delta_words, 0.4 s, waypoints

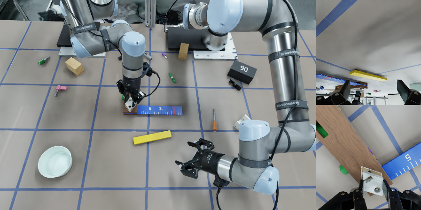R -88 748 452, -10 98 -17, 83 -1 -55, 39. L 129 738 223, -63 64 43, -57 0 -82, 87. Camera 803, 4 86 51, 100 -5 0

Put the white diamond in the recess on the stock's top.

R left 1 down 6 away 1 tipaway 0 close 39 L right 1 down 1 tipaway 0 open 1
